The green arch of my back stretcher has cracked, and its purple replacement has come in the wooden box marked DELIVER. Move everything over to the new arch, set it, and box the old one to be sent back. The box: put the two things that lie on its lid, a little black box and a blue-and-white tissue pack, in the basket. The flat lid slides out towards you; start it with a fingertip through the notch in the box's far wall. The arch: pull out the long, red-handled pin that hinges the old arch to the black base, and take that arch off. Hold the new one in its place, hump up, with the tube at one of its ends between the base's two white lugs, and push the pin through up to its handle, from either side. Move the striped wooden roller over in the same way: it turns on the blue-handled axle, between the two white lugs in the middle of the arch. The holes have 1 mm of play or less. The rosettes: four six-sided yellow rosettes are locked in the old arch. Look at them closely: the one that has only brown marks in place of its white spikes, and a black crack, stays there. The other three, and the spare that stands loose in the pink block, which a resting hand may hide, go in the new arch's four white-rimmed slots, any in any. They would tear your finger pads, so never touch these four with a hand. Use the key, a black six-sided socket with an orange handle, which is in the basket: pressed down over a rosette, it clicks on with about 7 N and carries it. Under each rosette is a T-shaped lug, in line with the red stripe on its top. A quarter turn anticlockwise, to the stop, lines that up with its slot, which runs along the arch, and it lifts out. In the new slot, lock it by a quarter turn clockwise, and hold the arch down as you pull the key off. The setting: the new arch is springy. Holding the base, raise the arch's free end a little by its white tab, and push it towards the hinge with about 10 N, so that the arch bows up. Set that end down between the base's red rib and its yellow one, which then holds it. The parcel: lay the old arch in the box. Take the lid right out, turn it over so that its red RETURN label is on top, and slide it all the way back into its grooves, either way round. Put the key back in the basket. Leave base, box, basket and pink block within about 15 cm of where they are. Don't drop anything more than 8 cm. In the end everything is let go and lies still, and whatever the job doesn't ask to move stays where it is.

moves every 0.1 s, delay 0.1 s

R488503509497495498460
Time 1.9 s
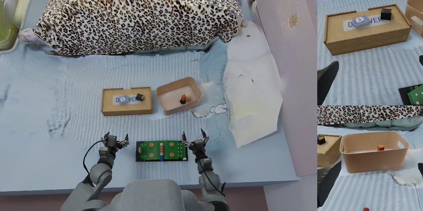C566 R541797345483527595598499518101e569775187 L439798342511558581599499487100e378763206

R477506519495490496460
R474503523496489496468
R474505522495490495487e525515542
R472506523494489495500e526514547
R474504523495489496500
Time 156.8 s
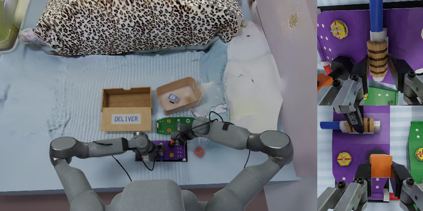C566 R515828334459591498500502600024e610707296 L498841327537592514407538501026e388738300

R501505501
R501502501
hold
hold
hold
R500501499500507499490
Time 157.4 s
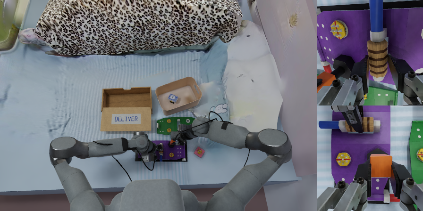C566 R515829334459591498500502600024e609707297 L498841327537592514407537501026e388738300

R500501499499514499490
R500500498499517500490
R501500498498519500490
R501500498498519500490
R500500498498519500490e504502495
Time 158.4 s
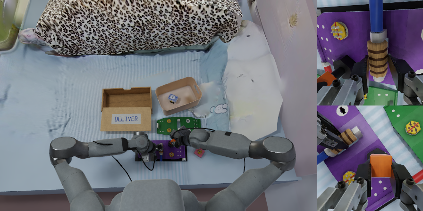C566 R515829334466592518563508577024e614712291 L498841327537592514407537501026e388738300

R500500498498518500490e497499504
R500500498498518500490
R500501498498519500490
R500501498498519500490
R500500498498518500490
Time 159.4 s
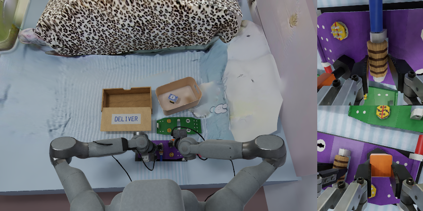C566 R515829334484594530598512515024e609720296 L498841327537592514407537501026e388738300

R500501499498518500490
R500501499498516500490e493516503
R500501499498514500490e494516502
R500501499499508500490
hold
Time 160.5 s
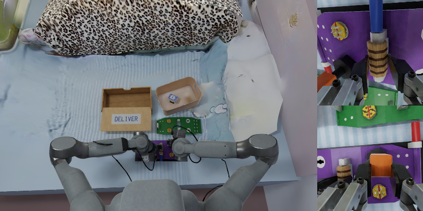C566 R515829334491595530599511493024e606725298 L498841327537592514407538501026e388738300

R501491500
R500489501
R502476502501497501490
R505464502501495501490
R504471503502497500490 L499502500
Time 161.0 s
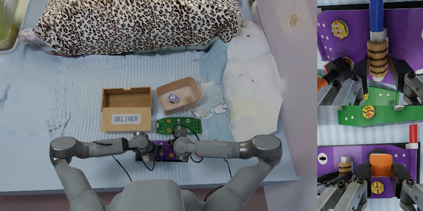C566 R517821333491595529599511496024e609722295 L499841327538592514407538501026e388738300

R507486501502491500490e515495484 L499501500499500500516
R512497498501483500490e521495474 L499501500499500500516
R518500498501482500490 L500500501500500500514
R517501497501482500490 L500500501500500500505
R516500498501484500490 L494487498
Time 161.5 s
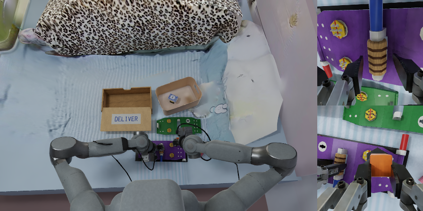C566 R522818333484595528597511520024e617718286 L498841327537592513407538501040e387737299

R514500499501486499490 L487473496501500500500
R512500500501488499490 L487469497
R513500499501487500490 L480479495503500502493
R515500500501486500490 L471488494505499503493
R514500500500490499490 L474494493503499503494
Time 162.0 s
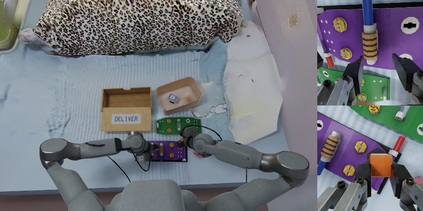C566 R530818331477594524587509548024e623714276 L488830326535592518406535502036e380731295

R512500500500490499490 L473499492503499503500
R511500500501487500490e504487492 L468501494505499504500
R514501500501489500490e503485493 L466504491505499504500
R515501500501489499490 L468503491505499504500
R514500500500487499490 L466504491504498504500
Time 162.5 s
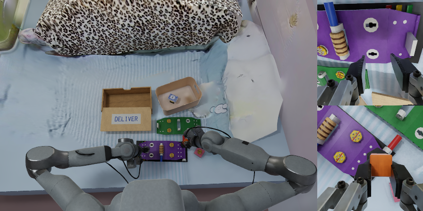C566 R535819331472594520575508566024e625709271 L473830324528592527404529503034e370728285

R513500500500488499490 L467504491504499504500e482498472
R517500501501487499490 L476515496503499503500e490505481
R518501498501483499490 L485526500502499502500
R520501500501482499490 L491520501
R519501501501483500490 L496509498
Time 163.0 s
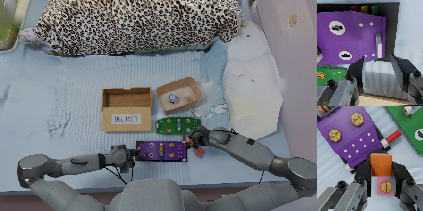C566 R542820329469594511552507585024e626705268 L462837324523591533403524502034e366728278

R520501501501483500490
R520501500501482499490e498487502
R520501500501482499490e497487504
R520501500501482499490
R520501500501482499490
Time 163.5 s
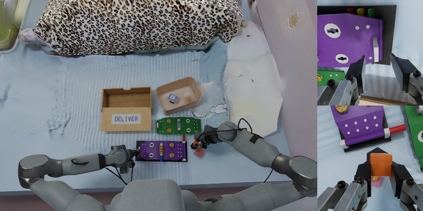C566 R550820329467594503523505597024e626702268 L462837324523591533403524502034e366729278

R519501500502482499490
R519501501502482499490
R519501499501482499490
R519501500501482499490
R519501500501482499490
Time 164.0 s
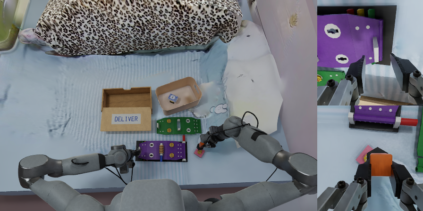C566 R560821328468595493485502599024e625700271 L462837324523591533403524502034e366729278

R519501500501482498490
R519501500501481499490
R512506500501488499490e499505504
R507511501500496499490e499508503
R502511498
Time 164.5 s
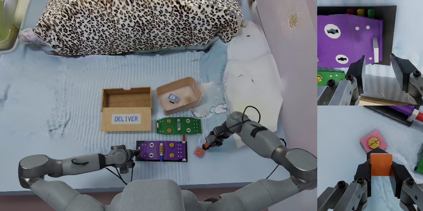C566 R567824328472595487461501592024e623699274 L462837324523591533403524502034e366729278

R503509500500499500490
R501508501
R501507500500498500490
R501507500
R502508500500499499490
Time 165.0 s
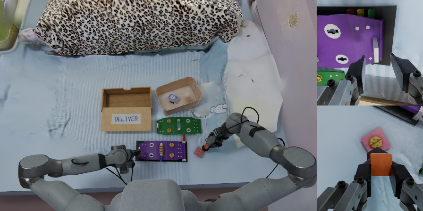C566 R567828328472595486459501591024e623701276 L462837324523591533403524502034e366729278

R502506499
R501502499
hold
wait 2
R497500499
R493501497
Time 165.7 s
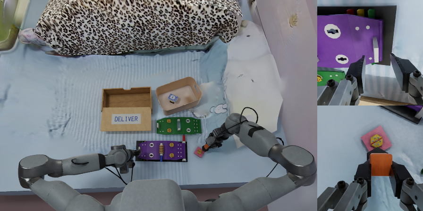C566 R568829328473595486459501591024e622702277 L462837324523591533403524502034e366729278

R490501495
R489501494
R491500495
R491500495
R490500495
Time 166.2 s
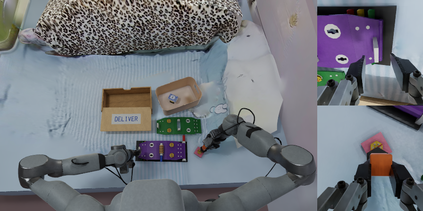C566 R564830326473595486459501591024e622701278 L462837324523591533403524502034e366729278

R489501495
R489501495
R491500495
R494500497
R497501499
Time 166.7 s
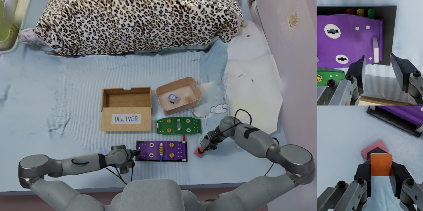C566 R560830324473595486459502591024e621702279 L462837324523591533403524502034e366729278

R498502500
R498503500
R499504500
R499505500e501505499
R499504501
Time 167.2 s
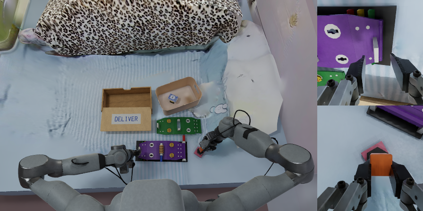C566 R560832324473595486458501591024e621702279 L462837324523591533403524502034e366729278

R500504500
R501503500
R500503501
R500502501
R500502500
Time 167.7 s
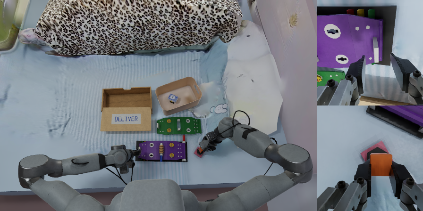C566 R560834324473595486459502591024e621704280 L462837324523591533403524502034e366729278

R500503500
R500504500
R500505500
R500505500
R500503500
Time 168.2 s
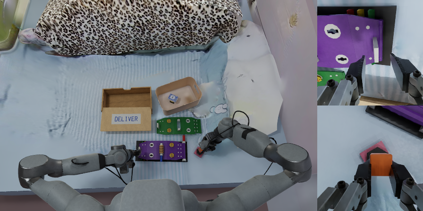C566 R560835324473595486459501591024e621704280 L462837324523591533403524502034e366729278

hold
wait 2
R501495500 L501505502
R501490500 L503511504
R500476500 L503514504
R499466500 L502514504
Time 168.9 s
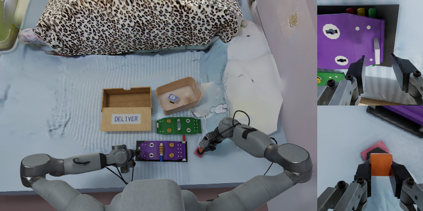C566 R560833323473595486459502591024e621703279 L463840325524591533403524502034e367730279

R497474503 L501509502
R488475502501498501490 L501508503
R483471498500497499490 L503510504
R484476501 L502509503
R477488500500495500490e495501510 L501508502
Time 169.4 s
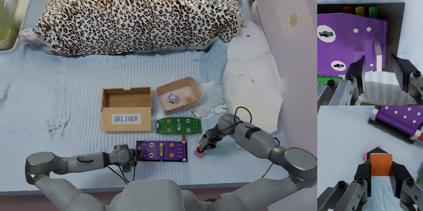C566 R556819324474596486456502590024e622700277 L464845327524591533403524502034e369733282

R468495496499493499490e489502521 L501508503
R463496495499492499490 L502509503500501499500
R464496495499492498490 L500506501
R464496496500492498490 L498503500
R463496496500492499490
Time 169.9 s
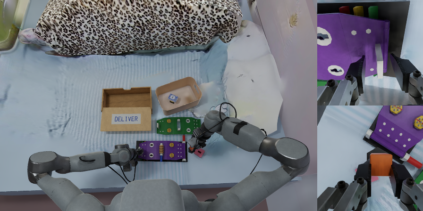C566 R540817323480596482446505584024e615699288 L465848328525591533403525503034e371734282

R464496495499493499490
R463496495499492498490e477506527
R464496496499492498490e476507526
R463497496499493499490 L500500500500500500466
R464497497499493498490 L500500500500500500466
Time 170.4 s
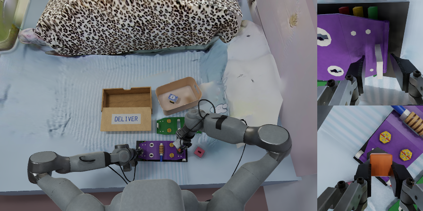C566 R523816321485596478436508576024e604700301 L465848328525591533403525503028e371734282

R466497497499493498490 L500500500500500500478
R466497498499493498490 L500499500500500500493
R465498497499493498490 L500499500500500500493
R465498497500493498490e468508520 L500499500500500500493
R466500497500493498490e467511518
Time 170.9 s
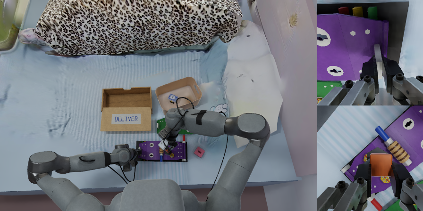C566 R505815320492597475427511567024e587700314 L465848328525591533403525503007e371734282

R464503497499493498490
R466504498499493498490
R466504499499493498490
R467505498499493498490
R469504498499494499490
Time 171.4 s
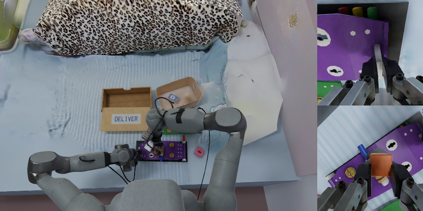C566 R486817318500596473418515556024e567705322 L465848327525591533403525503007e370734282

R480503499499497499490
R490508500500499499490
R495513500500499500490
R497514499
R498512499500499499490
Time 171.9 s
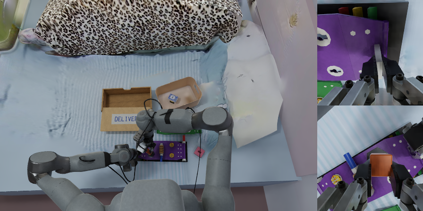C566 R480821318501596473416516552024e558708325 L465848327525591533403525503007e370734282

R499509500e497513500
R499508500e500513500
R498507499
R499504500
R499504500
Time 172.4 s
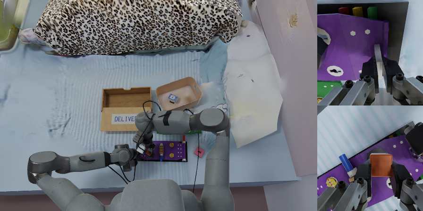C566 R479826318503596473416517552024e556713325 L465848327525591533403525503007e370734282

R501506501
R501504500
hold
hold
hold
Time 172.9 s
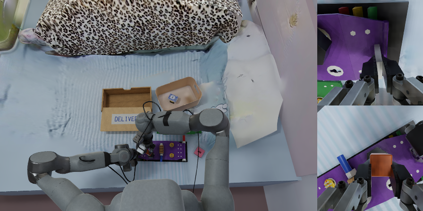C566 R479827318503596473416517552024e556714325 L465848328525591533403525503007e370734282

hold
R500501500499499500490
R499502501
R500503501
R501503500
R502503499
R502503500
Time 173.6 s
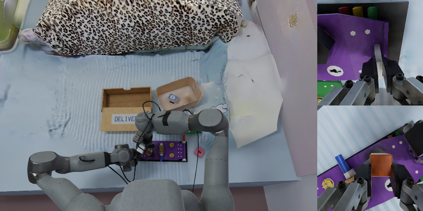C566 R479828318503596472416517551024e555715325 L465848328525591533403525503007e370734282

R501504500e503508499
R501505500e503509499
R501504500
R502503501
R501502501
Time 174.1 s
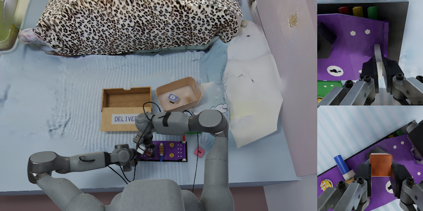C566 R479830318503596472415517551024e557717325 L465848328525591533403525503007e370734282

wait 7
R501501500501507500490
R501500500503513501490
R502500500504517501490
R501501500504519500490
R501501499503519500490
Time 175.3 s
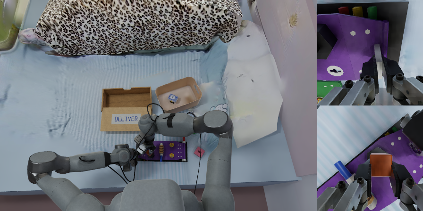C566 R479830318497597477430514570024e562718323 L465848328525591533403525503007e370734282

R501501499503519500490
R501501499504519500490
R501501499504519500490
R501501499503519500490
R504500501504517499490
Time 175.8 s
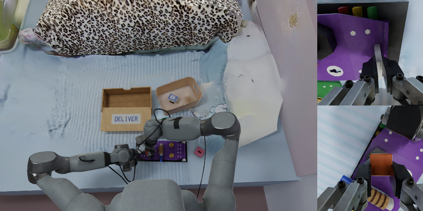C566 R479830318489598485461510591024e567714322 L464848327524591533403525503007e370734282

R504500500505517499490e481455503
R504500500505517499490e484465501
R504500500504517498490
R504500500504518499490
R503501500504518499490
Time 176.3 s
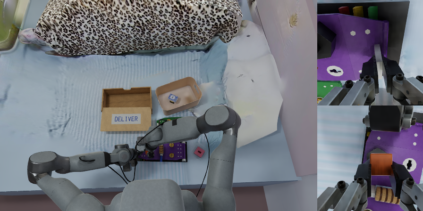C566 R479830318487599495490504599024e561699324 L465848328524591533403525503007e370734282

R503501499503518500490e499497500
R503501500503518500490e498498500
R503501499504518499490
R503501499504519499490
R502501498503519499490e492500501
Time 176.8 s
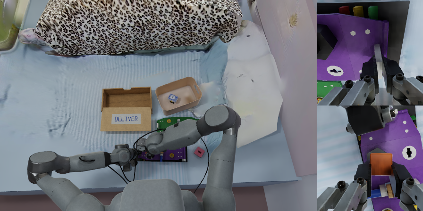C566 R479830318488599508529496596024e560699324 L465848328525591533403525503007e370734282

R502501498503519500490e490499502
R503501499504518499490
R502501498503515499490
R501501498502513500490
R501501498501507500490e505513500
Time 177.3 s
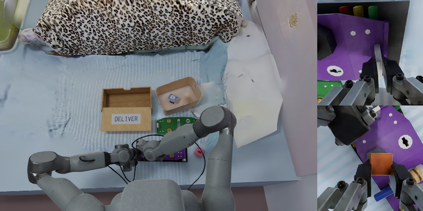C566 R480830317491598516555491583024e557701325 L465848328525591533403525503007e370734282

R501501498e505510500
R501501498
R502501498
R502501499
R502501499
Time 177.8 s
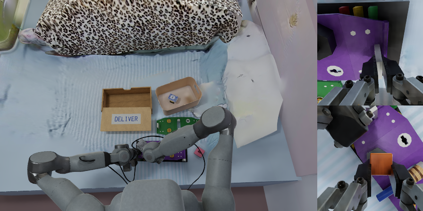C566 R480830317492598517558491581024e558704325 L465848328525591533403525503007e370734282

R501501499
R501501499
R501501499
R501501499
R502501499
R501501499
R501501499
R501501499499498500490
R501500499499495500490
R501497499499497500490
R500494500
R499491500
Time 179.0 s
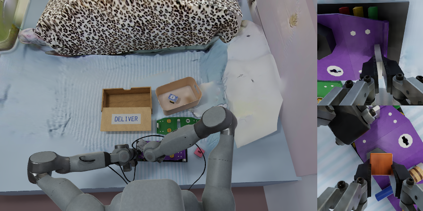C566 R480830317492598515555492583024e560702324 L465848327525591532403525503007e370734282

R498489501 L498501501
R497475506 L497502501
R497462512e513476495 L497502500
R503472525501498501490e517479494 L498502500
R510489533501498502490 L498502500
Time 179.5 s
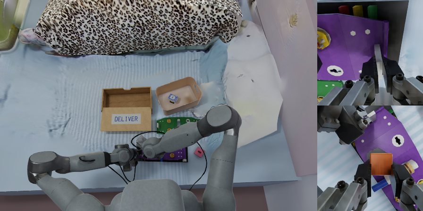C566 R480819320491599514553493584024e563696323 L465848328525591533403525503007e370734282

R517498537501499501490 L498502500
R511498525e502482496 L498502499
R510498524e496477496 L498501499
R513498531501498500490 L499501499
R518498539
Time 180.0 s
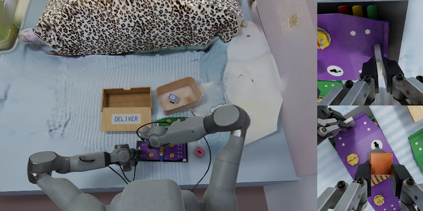C566 R487819334490599514551493586024e567689321 L465848328525591533403525503007e370734282

R512498526e498483496
R511498525501500501490e493479496
R514498531501497500490
R519498540
R512497527
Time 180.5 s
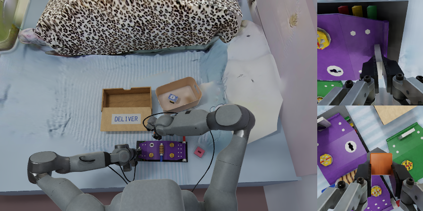C566 R494819347489598513549494587024e567684319 L465848328525591533403525503007e370734282

R511497526501500501490e489483497
R513498530500498501490e486482498
R520497541
R512497528
R511498525501499501490
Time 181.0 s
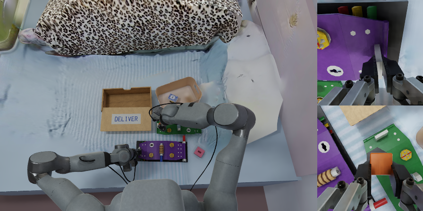C566 R500819360488598514548494588024e565680318 L465848328525591533403525503007e370734282

R514499528e491495500
R517499535501500500490e489494501
R512496528
R507503519501499500490
R505511510
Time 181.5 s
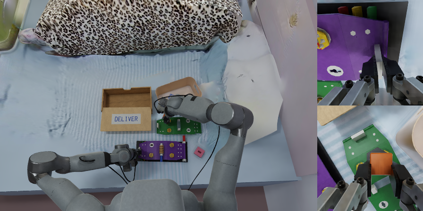C566 R506820371487598513546494589024e563681319 L465848327525591533403525503007e370734282

R505514507
R503510506
R502507506
R502506505
R502505505e494501502
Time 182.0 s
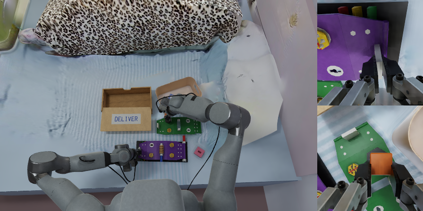C566 R508825373487598513546494589024e563684320 L465848327525591533403525503007e370734282

R500504504e494500501
R500504503
R500505502
R500503501
hold
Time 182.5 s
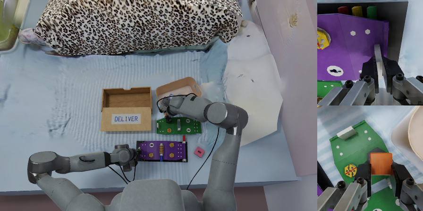C566 R509828374487598512546495589024e561686321 L465848327525591533403525503007e370734282

R498499502
R498499502
hold
hold
R500501502500500502490
R500502502
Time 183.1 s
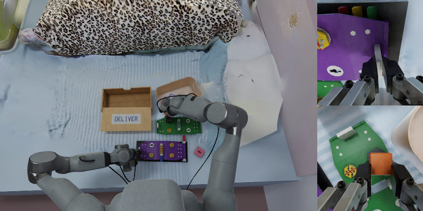C566 R508828375486598513545495589024e561686321 L465848327525591533403525503007e370734282

R503504501
R501505500
R501505500
R501504501
R501502501
